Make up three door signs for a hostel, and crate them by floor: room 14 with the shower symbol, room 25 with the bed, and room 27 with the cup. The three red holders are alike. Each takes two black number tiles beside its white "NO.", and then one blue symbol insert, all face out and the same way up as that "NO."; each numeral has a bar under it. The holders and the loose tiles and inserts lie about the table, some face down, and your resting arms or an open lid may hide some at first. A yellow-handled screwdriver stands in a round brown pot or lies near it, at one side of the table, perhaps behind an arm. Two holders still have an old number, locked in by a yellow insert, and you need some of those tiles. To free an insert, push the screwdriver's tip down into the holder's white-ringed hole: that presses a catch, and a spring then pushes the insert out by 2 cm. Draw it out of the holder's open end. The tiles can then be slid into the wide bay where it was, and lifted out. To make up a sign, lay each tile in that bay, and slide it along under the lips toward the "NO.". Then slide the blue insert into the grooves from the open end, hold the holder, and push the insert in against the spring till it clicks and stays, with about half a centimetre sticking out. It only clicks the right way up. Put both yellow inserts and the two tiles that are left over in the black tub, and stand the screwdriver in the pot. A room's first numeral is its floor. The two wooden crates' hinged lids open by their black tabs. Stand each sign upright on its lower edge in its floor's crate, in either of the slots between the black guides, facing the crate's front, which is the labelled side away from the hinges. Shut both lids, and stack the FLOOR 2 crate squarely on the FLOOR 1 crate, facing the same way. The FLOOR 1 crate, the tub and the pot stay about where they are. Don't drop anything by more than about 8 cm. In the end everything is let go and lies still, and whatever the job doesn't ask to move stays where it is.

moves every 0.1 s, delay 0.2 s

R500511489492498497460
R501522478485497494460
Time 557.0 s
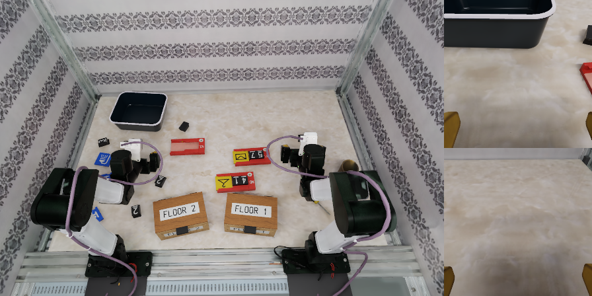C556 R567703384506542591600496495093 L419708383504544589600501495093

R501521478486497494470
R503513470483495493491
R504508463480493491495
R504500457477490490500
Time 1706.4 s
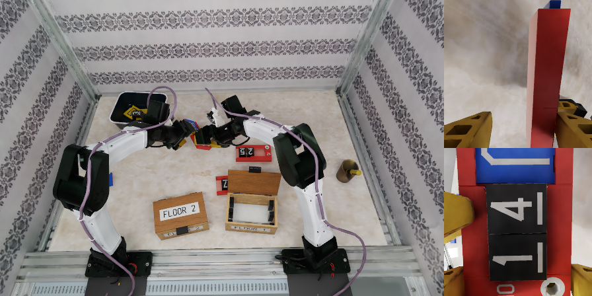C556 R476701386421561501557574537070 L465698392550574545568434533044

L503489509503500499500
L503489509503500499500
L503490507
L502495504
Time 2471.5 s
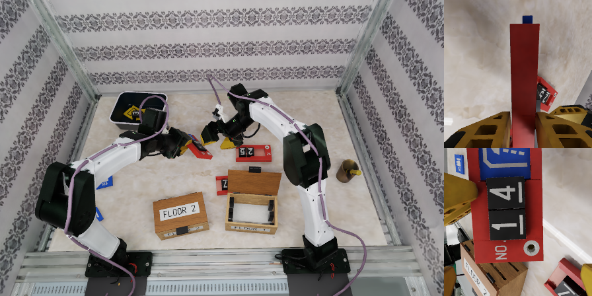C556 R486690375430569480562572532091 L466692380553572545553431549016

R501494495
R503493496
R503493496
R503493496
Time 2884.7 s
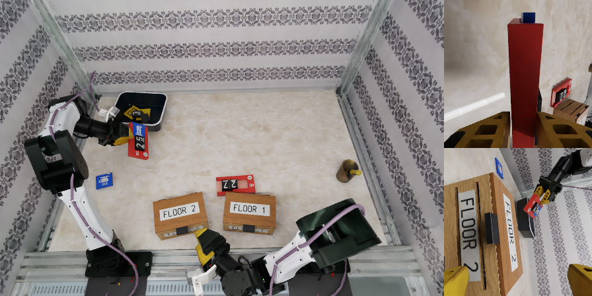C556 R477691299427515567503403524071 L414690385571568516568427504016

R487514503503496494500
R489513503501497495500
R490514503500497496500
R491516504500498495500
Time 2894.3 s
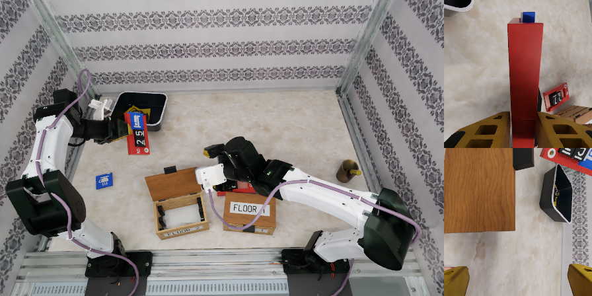C556 R486674348431557545483427566071 L423666374563567540577438483016

R532501506506492503500 L517461476508502506490
R525499503506493503500 L514463480509502505490
R524499501506492503500 L512463482510505507490
R525500503506492503500 L510465484511508510490
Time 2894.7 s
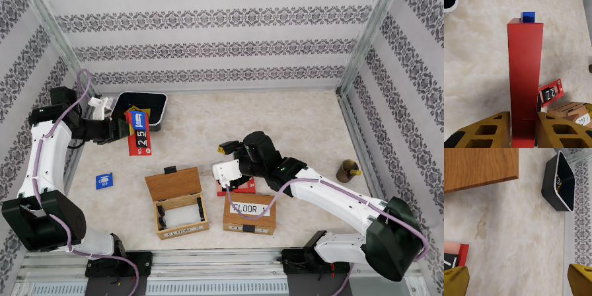C556 R499677354431557545483427567071 L428658367562567541578441479016

R532504506506492503500 L511465483511511512490
R524502502506493503500 L508470486512510511490
R522502500507491502500 L508472485513511512490
R523501501507491502500 L509473484513512513490
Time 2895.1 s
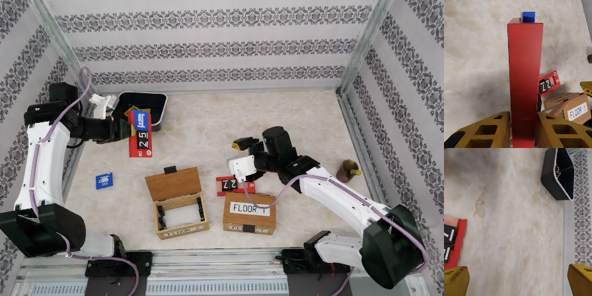C556 R508679358431557545483427567071 L431652363561569539579445473016

R531503505507492502500 L513470483514514514490
R523504501506493501500 L510472486514511512490
R521510499504492501500 L510477485514511512490
R522515499502492500500 L510482483514512512490
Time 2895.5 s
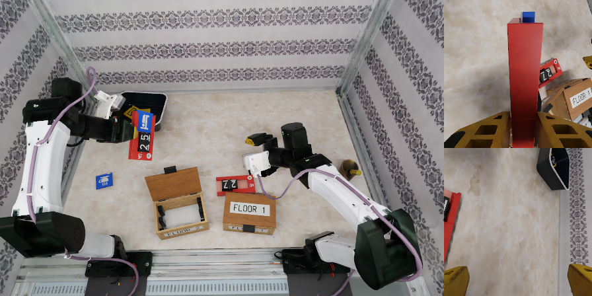C556 R520680364430554548485424563071 L436648358559573535580455460016

R531519504501493500500 L513482481515513513490
R524518500500494499500 L510481486515511511490
R521515499499494500500 L510484486515511511490
R522512501499495500500 L510488486514512512490
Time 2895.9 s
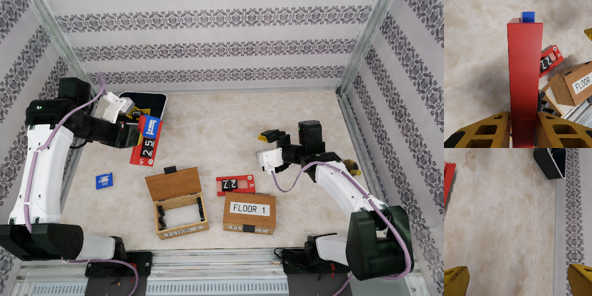C556 R531684369431553549485423562071 L440647352556577531578463449016

R528513506499497501500 L512491484514513512490
R523508506500498500500 L509491487513511510490
R518504505500497501500 L511499483513513512490
R516502505500498501500 L515507479512517515490
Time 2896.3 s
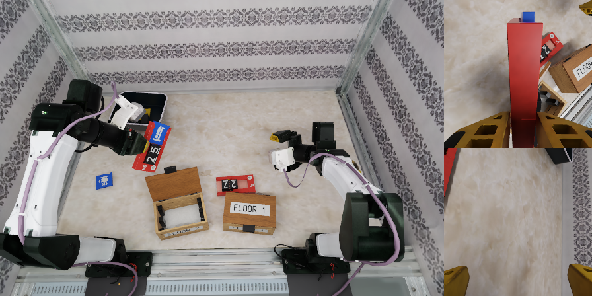C556 R539688372432555549486425564071 L445646347554579529574472439016

R510501502499497502500 L512507484511514513490
R503500497499497502500 L510509487511514513490
R494498493499495502500 L510513488512515513490
R493497492500495502500 L508510492511513511490
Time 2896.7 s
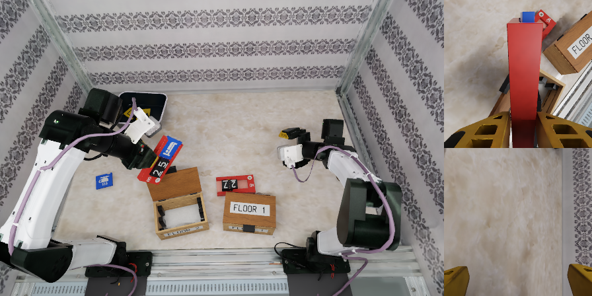C556 R546690375434555551487425565071 L451650339549584522565481427016

R493497493500495502500 L510511492512515511490
R493498493500495502500 L511513493512516512490
R494498494500496502500 L509509497512513510490
R496498496 L509511497511515510490
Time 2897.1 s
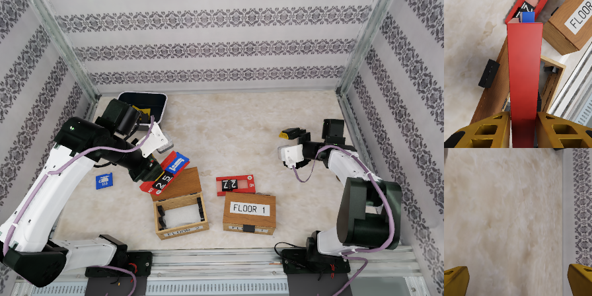C556 R546690375433555550486425565071 L455657332542590514555487417016

R498498498 L509514499511516511490
R499499499 L510524497509520514490
L510526498507520515490
L506519506507514511490
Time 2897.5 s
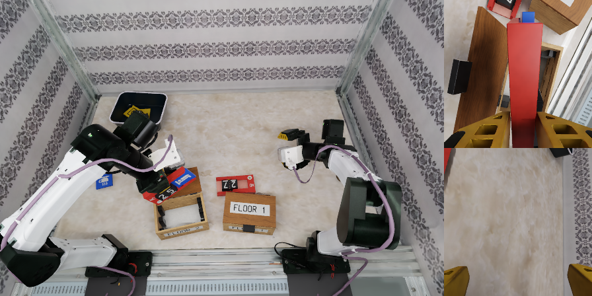C556 R545690374431554548486425565071 L459665325531595506537494407016

L505515511506511509490
L505512513506509507490
L506513512505508506490
L505510511505506505490
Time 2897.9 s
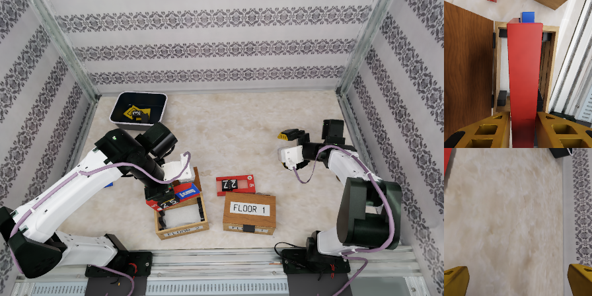C556 R545690374431554548486425565071 L460671323522598501527495404016

L503507510506504503490
L502506509506503501490
L501507508506503501490
L501507508506503500490
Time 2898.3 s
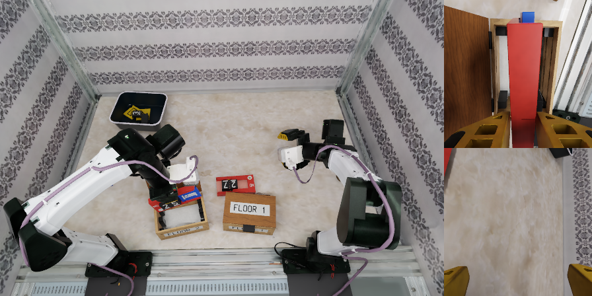C556 R545690374431554548486425565071 L461675324517599498524494403016

L502506509507503500490
L502505509507502499490
L502501509507502499490
L502498509508502499490
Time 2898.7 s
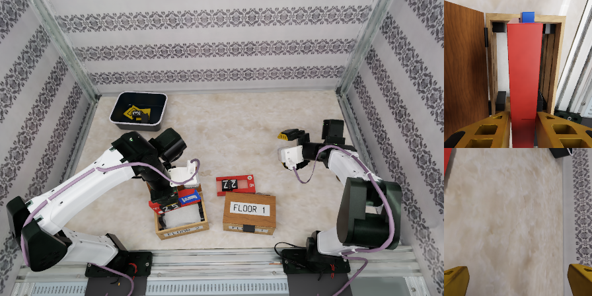C556 R545690374431554548486425565071 L460679323516599497524493403016

L503495509508502499490
L502495508508502499490
L501495508507502499490
L501495508507502499490
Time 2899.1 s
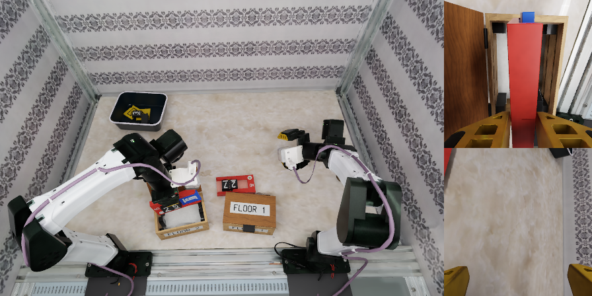C556 R545690374431554548486425565071 L460680324516599497523493403016

L501496507506502499490
L501496505505502499490
L501497503503501499490
L500498502
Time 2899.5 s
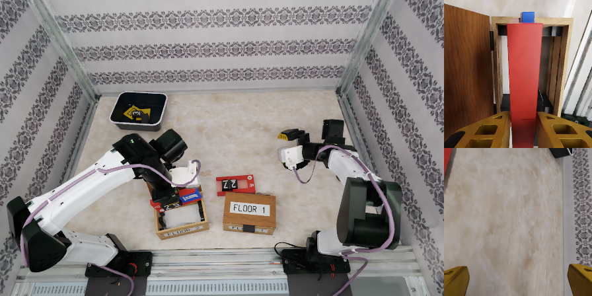C556 R545690374431554548486425565071 L461679325516599501522498403016

hold
hold
hold
L501506501
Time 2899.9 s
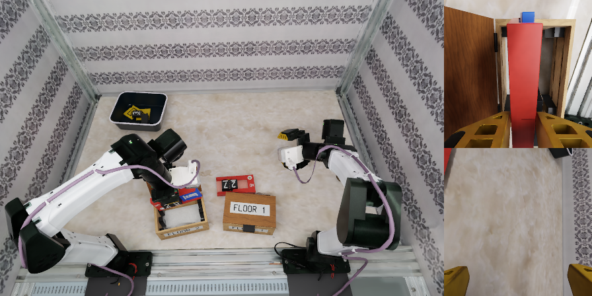C556 R545689374431554548486425564071 L461679326516599503521499402016

L502512501
L502518501
L502519501
L503515502
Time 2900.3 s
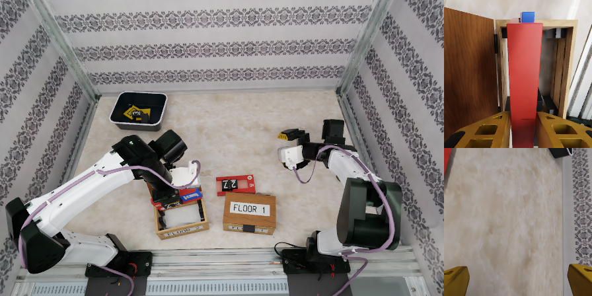C556 R545689374431554548486425565071 L461682326516599502521499402016

L499509502
L496505501
L493504500
L494503500
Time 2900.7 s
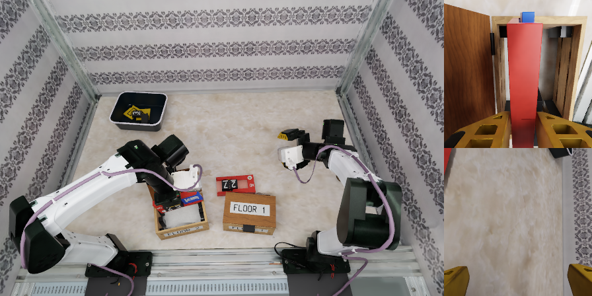C556 R545689374431554548486425565071 L461685326516599503521499402016

L492503500
L491502500
L490502498
L492501498
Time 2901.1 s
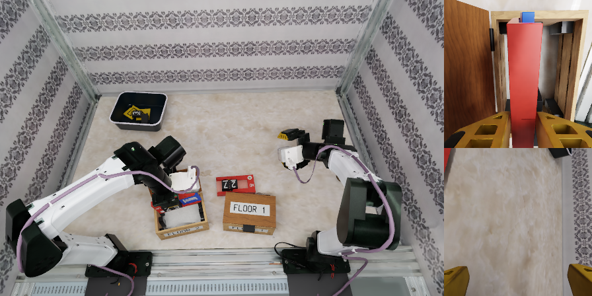C556 R545689374431554548486425564071 L459686326517599503520500402016

L495502498
L496503498
L496503498
L496503498
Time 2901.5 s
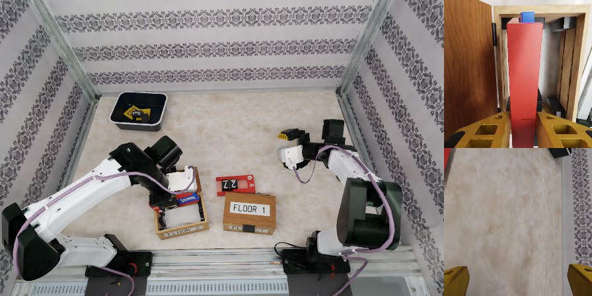C556 R545689374431554548486425564071 L458685326517598504520501402016

L497503498
L497502497
L498502497
L499502497
